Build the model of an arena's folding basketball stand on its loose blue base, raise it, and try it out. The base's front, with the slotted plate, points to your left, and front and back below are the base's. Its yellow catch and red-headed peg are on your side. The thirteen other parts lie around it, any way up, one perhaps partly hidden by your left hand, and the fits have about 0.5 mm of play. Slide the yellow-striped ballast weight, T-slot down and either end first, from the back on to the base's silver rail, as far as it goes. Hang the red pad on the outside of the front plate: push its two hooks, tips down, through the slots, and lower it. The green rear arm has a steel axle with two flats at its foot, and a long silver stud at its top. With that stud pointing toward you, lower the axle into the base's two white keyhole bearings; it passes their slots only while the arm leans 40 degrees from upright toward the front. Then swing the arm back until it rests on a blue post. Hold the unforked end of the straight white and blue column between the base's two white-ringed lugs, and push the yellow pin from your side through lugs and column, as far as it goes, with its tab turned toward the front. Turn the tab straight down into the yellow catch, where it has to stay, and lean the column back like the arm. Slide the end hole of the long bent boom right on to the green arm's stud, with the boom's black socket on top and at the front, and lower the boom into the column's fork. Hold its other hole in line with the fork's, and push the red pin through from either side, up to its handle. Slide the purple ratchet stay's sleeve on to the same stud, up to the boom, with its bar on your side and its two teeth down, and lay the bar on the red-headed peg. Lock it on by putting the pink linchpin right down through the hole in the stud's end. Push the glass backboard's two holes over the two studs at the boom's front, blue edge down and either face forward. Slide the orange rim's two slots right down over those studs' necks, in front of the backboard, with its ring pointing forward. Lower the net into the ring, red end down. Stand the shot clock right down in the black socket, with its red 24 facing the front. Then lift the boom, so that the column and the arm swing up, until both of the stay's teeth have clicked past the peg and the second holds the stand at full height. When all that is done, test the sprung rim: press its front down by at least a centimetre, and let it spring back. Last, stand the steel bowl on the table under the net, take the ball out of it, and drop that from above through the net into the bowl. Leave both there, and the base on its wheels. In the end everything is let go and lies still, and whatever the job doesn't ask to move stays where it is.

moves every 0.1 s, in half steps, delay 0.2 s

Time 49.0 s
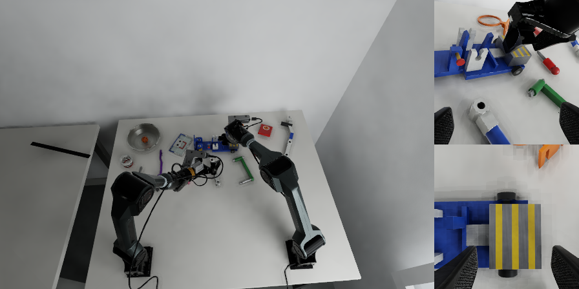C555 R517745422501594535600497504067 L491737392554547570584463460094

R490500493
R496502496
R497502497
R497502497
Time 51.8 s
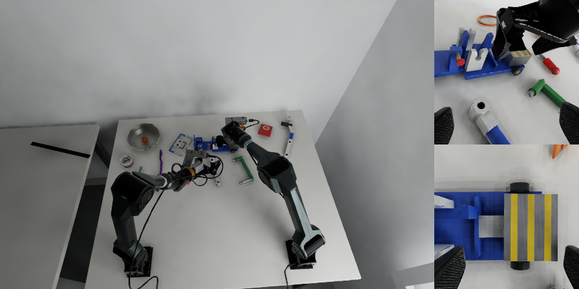C555 R514746421500594533600498505088 L491737392554547570584463460094

R502518515
R502514515
R501512517
R502512518
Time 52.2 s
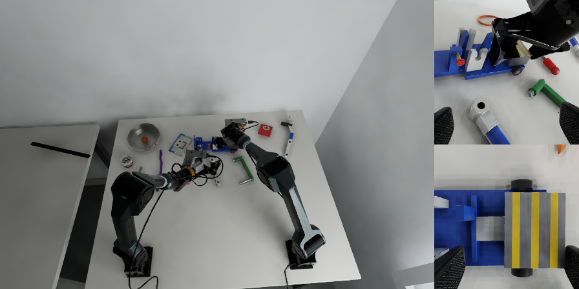C555 R514750421501595532600497506088 L491737392554547570584463460094

R502512518
R504508517
R505502515
R505498515
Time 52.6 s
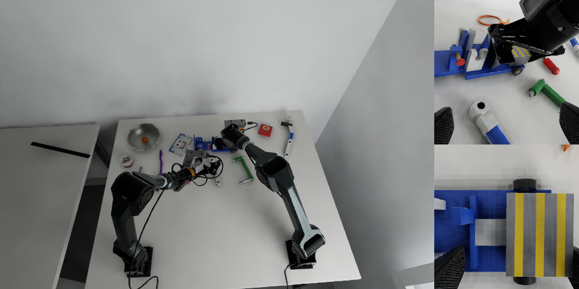C555 R513753422501595532600497506088 L491737392554547570584463460094

R504496514
R504496514
R504498514
R503498511
R503498508
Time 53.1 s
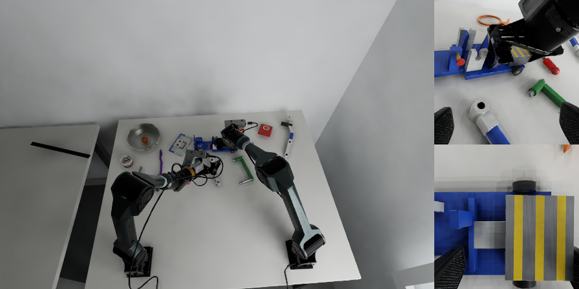C555 R513752422500594533600498506088 L491737392554547570584463460094

R502498504
hold
hold
R496500499500500497495
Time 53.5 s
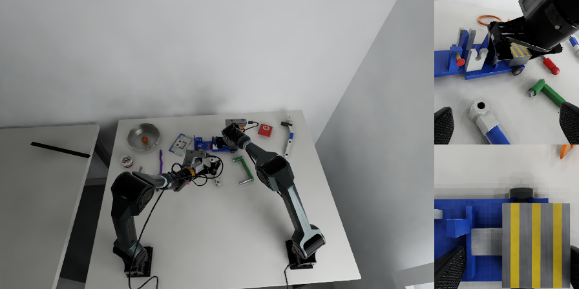C555 R514752423500594534600498505088 L491737392554547570584463460094

R493500499500500497495
R491500498499500499490
R488502492499500499490
R485502489497500497490
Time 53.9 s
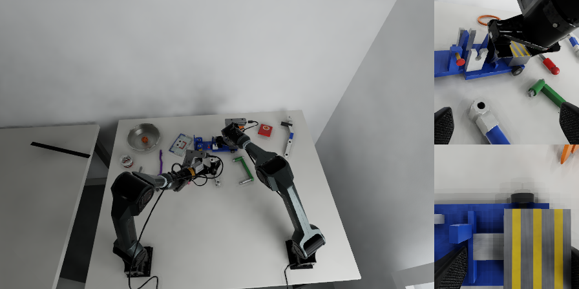C555 R513752425500594535600498505080 L491737392554547570584463460094

R482502490499500499490
R487502491499500499490
R491502489499500499490
R492502490499500499490
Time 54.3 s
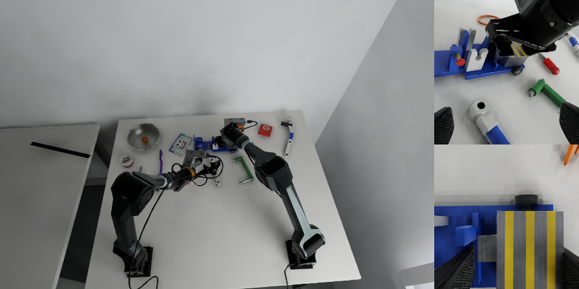C555 R512752425500594535600498505068 L491737392554547570584463460094

R495502490496500499490
R498502490496500499490
R501502493497500497490
R502502491497500497490
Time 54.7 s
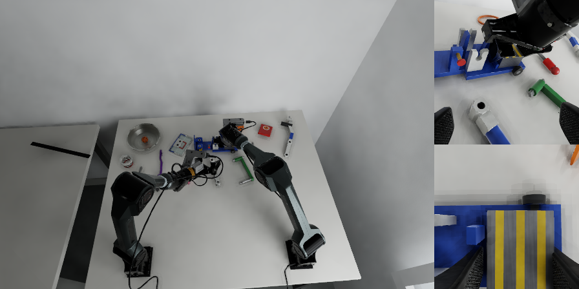C555 R511752424500594535600498505054 L491737392554547570584463460094

R502502491496500499495
R501502493499500499495
R503502494499500499495
R503502494499500499505
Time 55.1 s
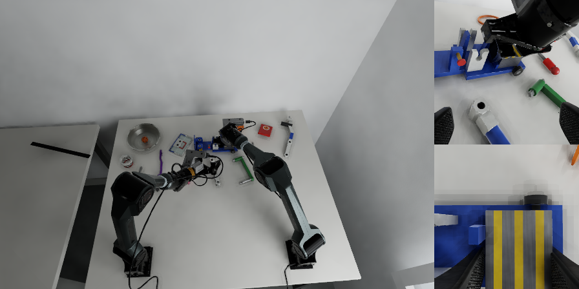C555 R511752424500594535600498505053 L491737392554547570584463460094

R503502494
R503502494
R501502496
R501502496
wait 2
R500500500500500500514
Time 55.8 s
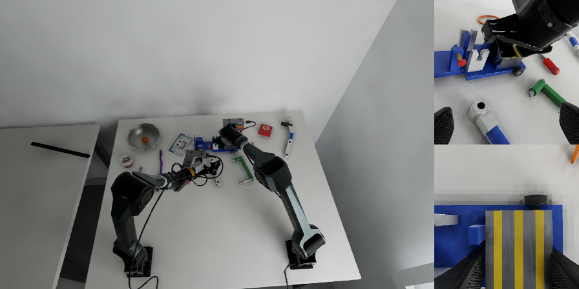C555 R511752424500594535600498505053 L491737392554547570584463460094

R500500500500500500511
R497498503500500500506
R492492512506500503500
R492492512506500503500
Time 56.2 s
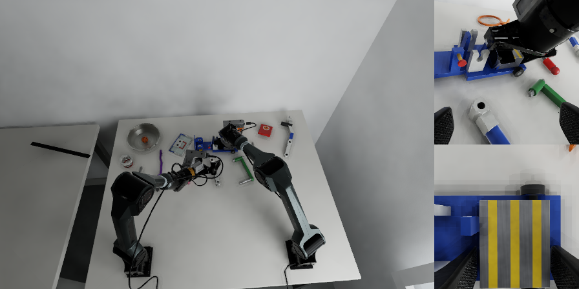C555 R512753422502595532600496505064 L491737392554547570584463460094

R493492510506500503500
R495492512
R496494510
R496496507
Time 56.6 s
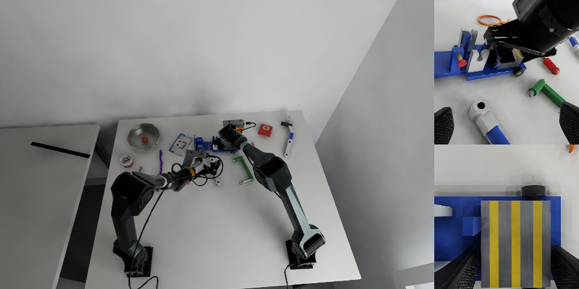C555 R512753422502594533600496505064 L491737392554547570584463460094

R499500504
hold
hold
hold
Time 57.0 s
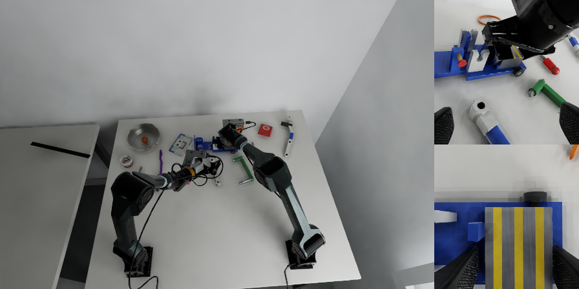C555 R511752423501594534600497505064 L491737392554547570584463460094

hold
R501482493
R501464487
R518444489502506504500
R534426493505510507500
R573436517508522510500
R608456541509532511500
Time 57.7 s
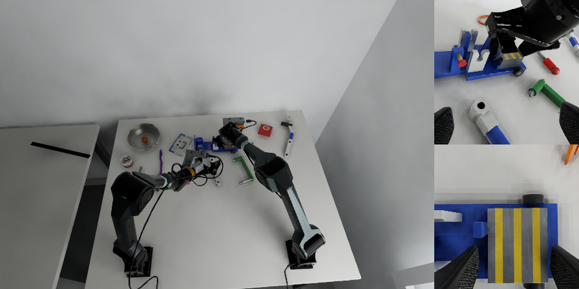C555 R512746423500593537600499504064 L491737392554547570584463460094

R635478557510538507500
R645492561509538502500
R636496553506532497500
R624496545504528496500
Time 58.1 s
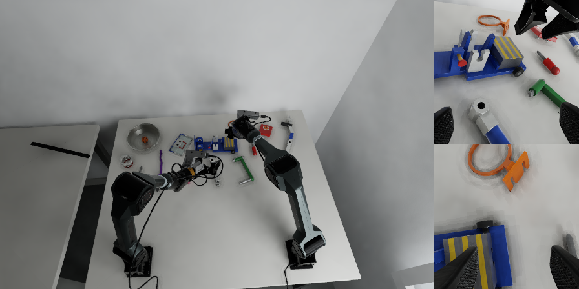C555 R530741431504591541599503485064 L491737392554547570584463460094

R604500534501522496500
R592504526500518494500
R577512519498516496500
R567514515497514494500
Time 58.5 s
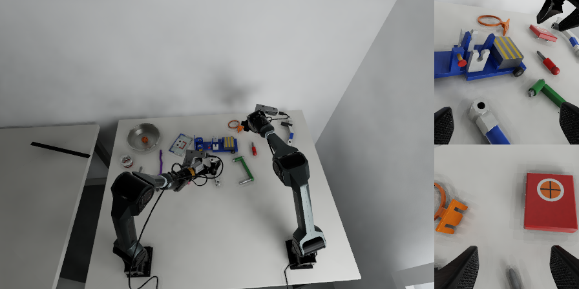C555 R547739438511590543596502472064 L491737392554547570584463460094

R547522513497510497500
R533528511497506497500
R520522507
R512512505
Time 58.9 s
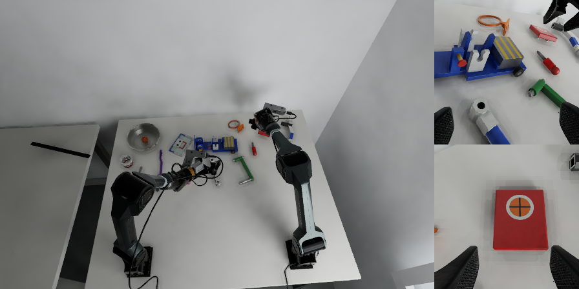C555 R555742440514590541594501466064 L491737392554547570584463460094

R509502505
R507498504
R509498502
R509500502
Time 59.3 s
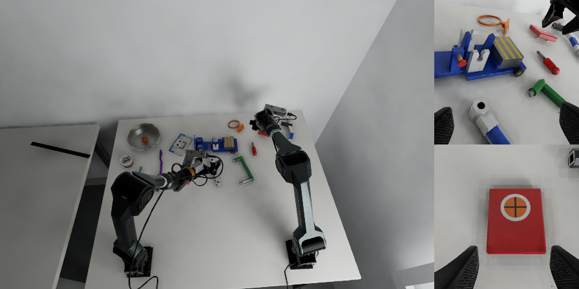C555 R555744441515590541594500466064 L491737392554547570584463460094

R509500502
R506500503
hold
hold
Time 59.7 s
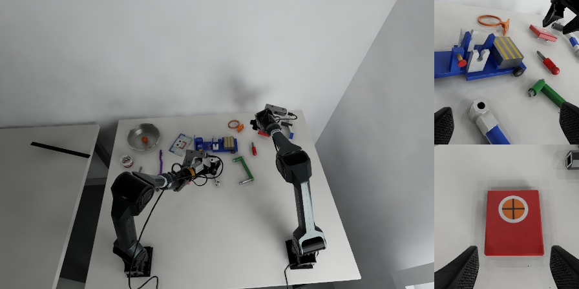C555 R556744441515590541594500465064 L491737392554547570584463460094

hold
hold
R500508503500500500516
R502514507500500500516
R503518508500500500509
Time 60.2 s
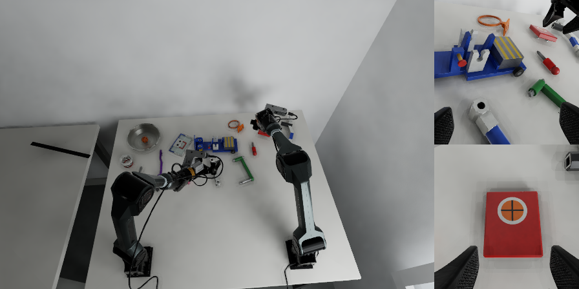C555 R556744441515590541594500465071 L491737392554547570584463460094

R503520511
R503518511
R502518513
R502518513
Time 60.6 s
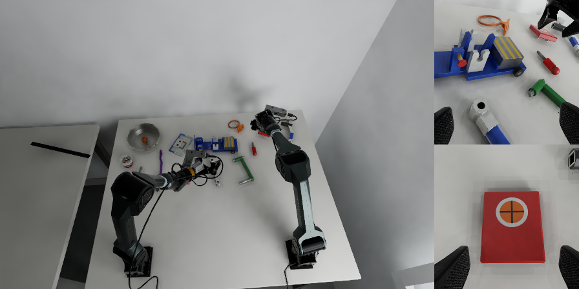C555 R557747442515590540594500465080 L491737392554547570584463460094

R503516511
R503514511
R503512511
R503512511
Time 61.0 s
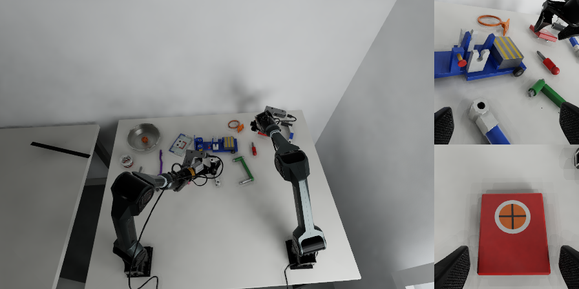C555 R557751444515590540594499465080 L491737392554547570584463460094

R502512510
R500508508
R500502506
R499496504
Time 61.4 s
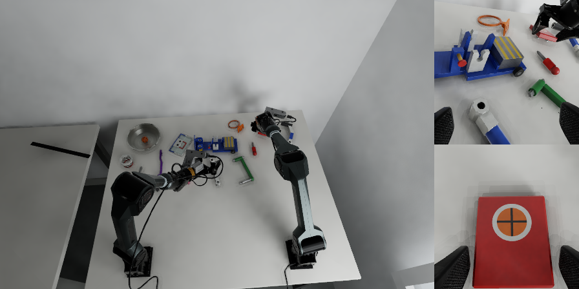C555 R558753445515590540594499465080 L491737392554547570584463460094

R499494504
R499494504
R499494501
hold
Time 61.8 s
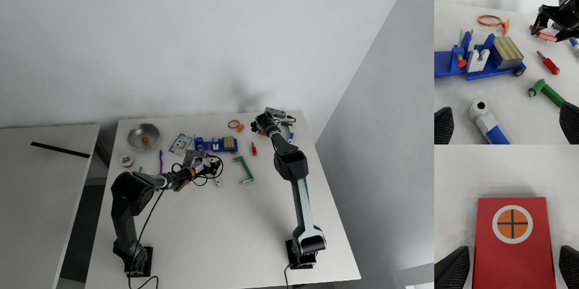C555 R558754445515590540594500465080 L491737392554547570584463460094

R500498500500500500460
R500498500500500500460
R500498500500500500460
R500498500500500500460
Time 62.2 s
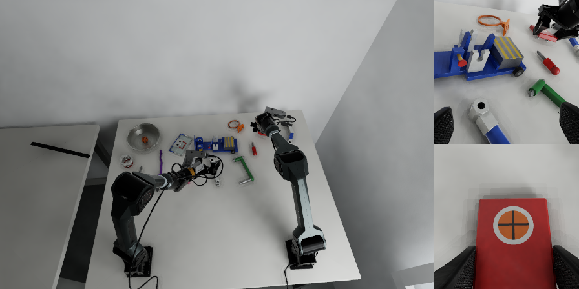C555 R558754446515590540594500465062 L491737392554547570584463460094

R500498500500500500460
R500498500500500500460
hold
hold
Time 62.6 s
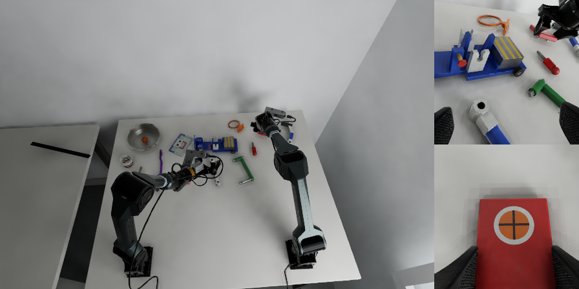C555 R558754446515590540594500465062 L491737392554547570584463460094

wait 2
R499478501501498499490 L486502506496494499460
R497456500 L472506513490486499460
R488446505507482493490 L453508519481474497460
R475442510511470488490 L438510524476466494471
R458442513517454481490 L422514524468456487484
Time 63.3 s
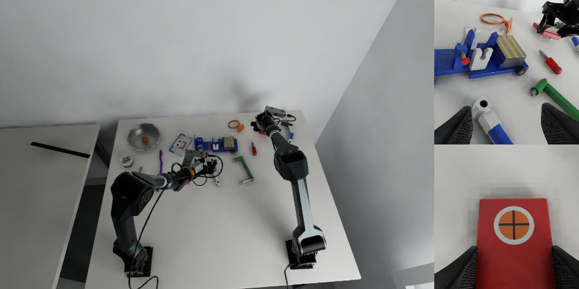C555 R558751446516590541595498467062 L489737393551550570586461466049

R443448516523442478490 L412516523464450486495
R430452515527436473490 L409518515459446482500
R421450513527434473490 L410518507458446481500
R418446510528434472490 L416518497456446477500
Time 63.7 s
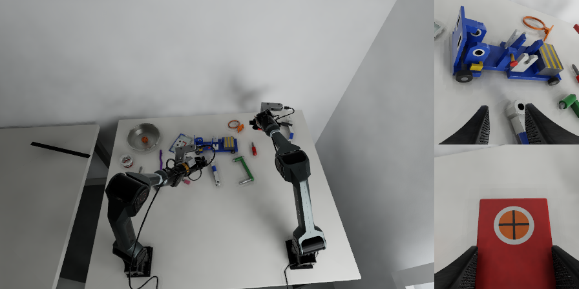C555 R554744448513585552599490493062 L476739397536560572588452496033

R417442506530434473490 L422518491455448475500
R412442499533434473490 L430518482455448473500
R412442496533434473490 L436516475456450471500
R407442489534434474490 L447514469456450468500
